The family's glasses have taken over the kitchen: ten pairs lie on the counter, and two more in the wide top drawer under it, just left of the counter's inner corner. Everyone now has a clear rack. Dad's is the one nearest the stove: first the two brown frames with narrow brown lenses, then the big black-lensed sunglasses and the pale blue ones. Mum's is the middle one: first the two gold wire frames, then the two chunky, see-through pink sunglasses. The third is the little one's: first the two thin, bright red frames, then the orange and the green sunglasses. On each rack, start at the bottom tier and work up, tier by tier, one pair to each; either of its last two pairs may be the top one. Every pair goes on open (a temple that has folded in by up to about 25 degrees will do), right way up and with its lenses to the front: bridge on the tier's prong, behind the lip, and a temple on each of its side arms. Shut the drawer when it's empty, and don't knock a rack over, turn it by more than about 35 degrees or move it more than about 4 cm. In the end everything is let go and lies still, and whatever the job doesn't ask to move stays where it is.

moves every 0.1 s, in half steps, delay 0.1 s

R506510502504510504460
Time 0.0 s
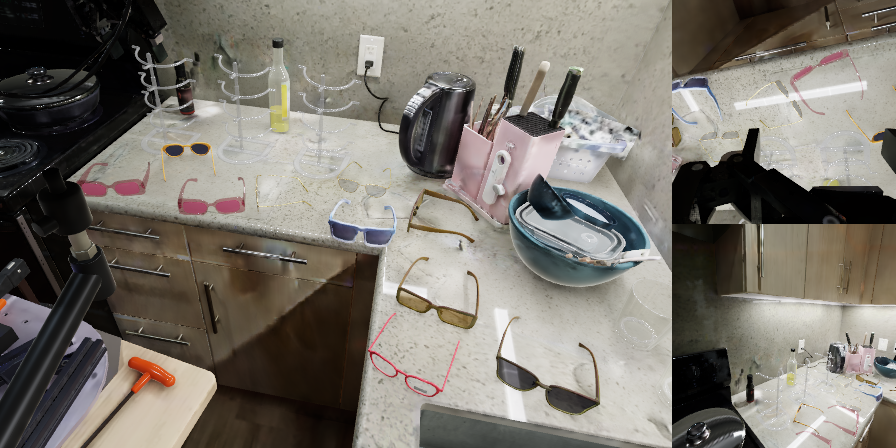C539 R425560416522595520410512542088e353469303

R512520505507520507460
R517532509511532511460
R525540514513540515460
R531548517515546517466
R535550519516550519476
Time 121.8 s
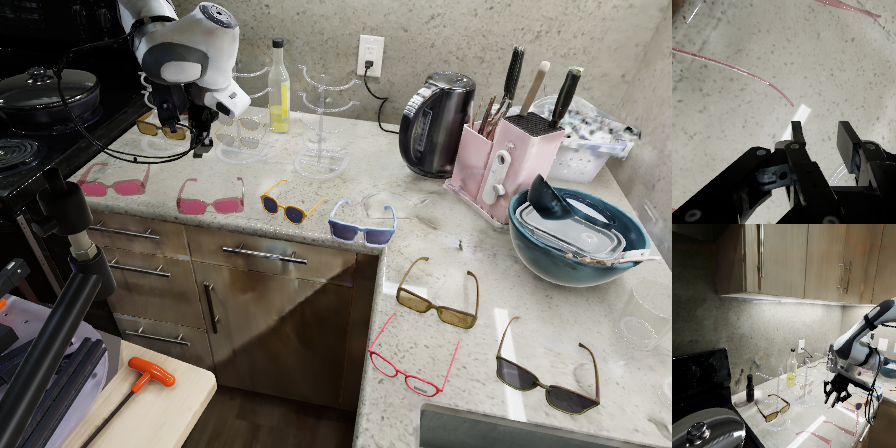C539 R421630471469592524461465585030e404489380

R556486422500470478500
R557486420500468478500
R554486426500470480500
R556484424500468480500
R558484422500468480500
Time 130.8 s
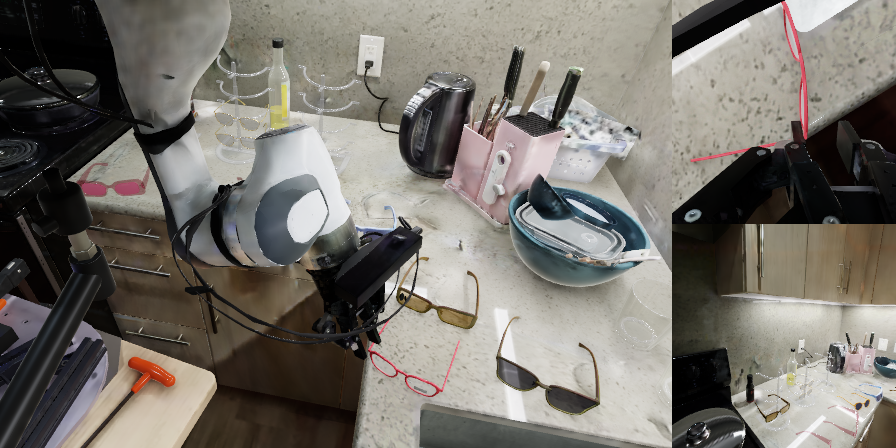C539 R518639346538590480435510425030e428495357

R528536496
R526536496
R526538496
R524532496
R522528498
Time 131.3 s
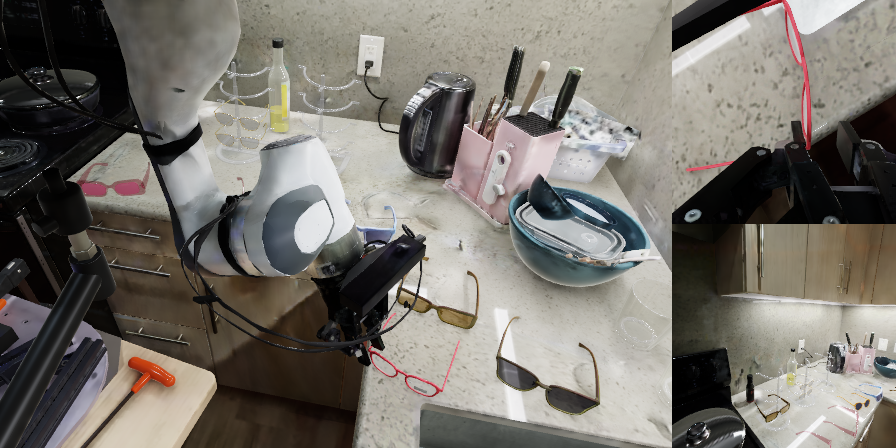C539 R520642346538590479435510425030e430498357

R520524500
R518520501
R516520501500500500470
R516518501500500500470
R514518501500502500474
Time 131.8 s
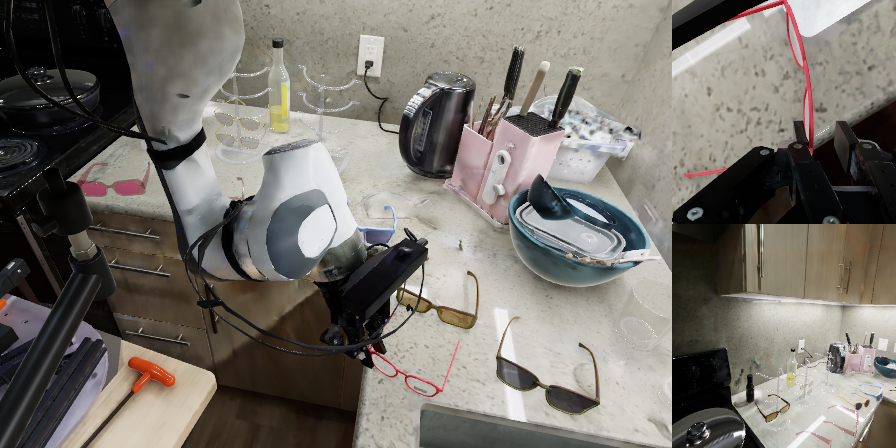C539 R521643345538590479435510425021e431499357

R510516503500502500484
R506510504502502500494
R498510502
R494510502
R494510502
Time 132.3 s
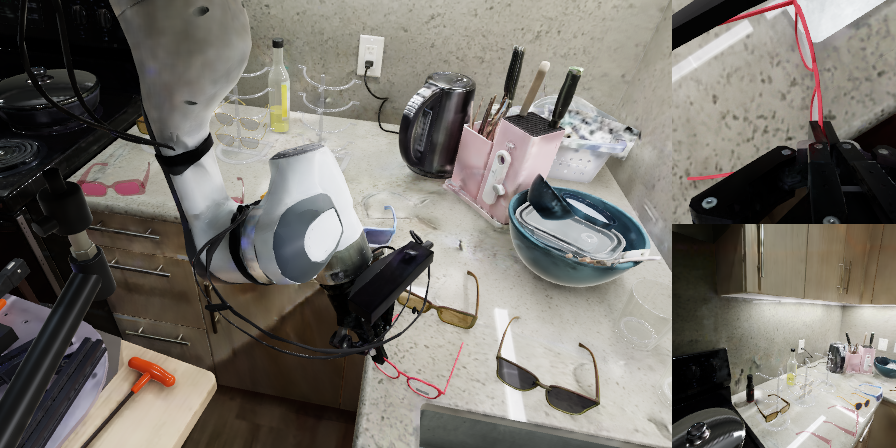C539 R523644345539590479434511425004e432501357

R494508502
R494508502
R494508502
R492508501
R492508501
R492508501
R492508501
R492508501
R492508501
R492508501
R492508501
R492508501
R492490501
R492472501
R492444503
R490416503
R483392515496496504497
R470376528496496504497
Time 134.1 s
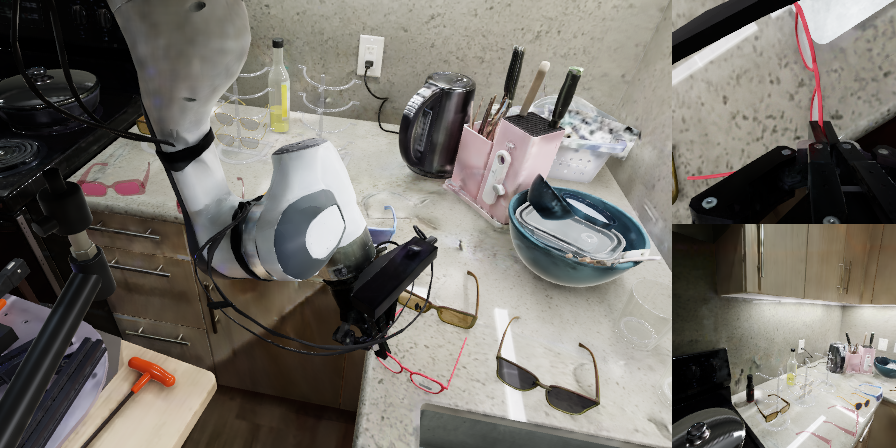C539 R525641347539590481434513426004e431498355

R452390548496494506497
R437408565496494506497
R431432565496494506497
R428446568496494506497
R428454570496494506497
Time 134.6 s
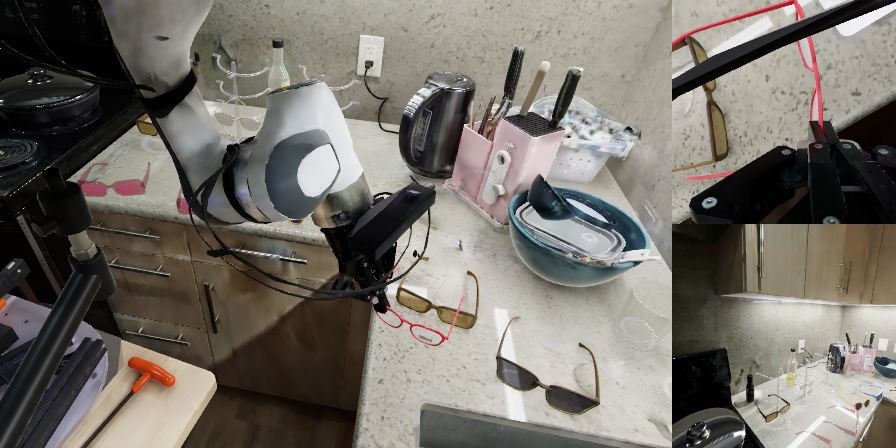C539 R522627358540590483437514423004e423488353

R430456575498496506497
R442462549
R444460550496500504497
R444460552496498504497
R439460563
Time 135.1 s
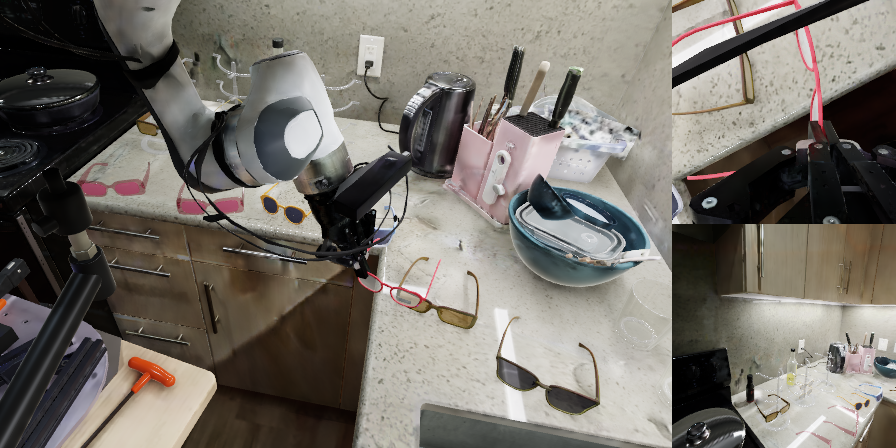C539 R515624372539591486441513421004e418484355

R446464548
R444466552496498502497
R443468554
R439468563496496502497
R448470544
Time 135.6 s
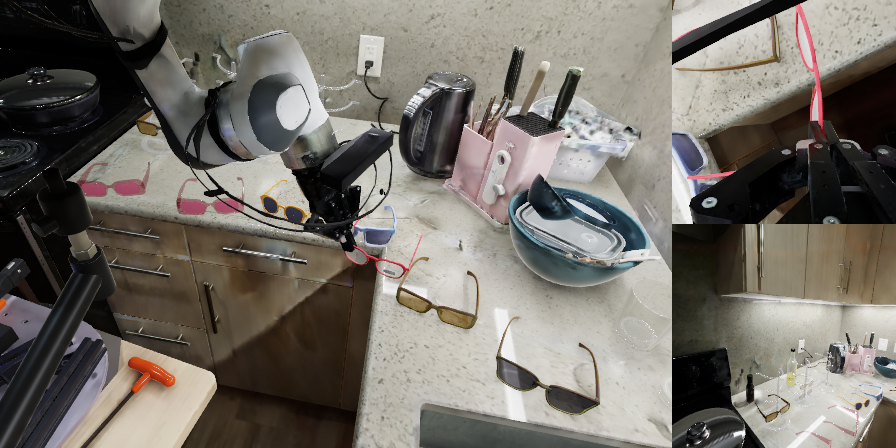C539 R509622386539591488443514419004e415482358

R448472548
R448474550496498502497
R443476562
R452476544
R454476548494498502497
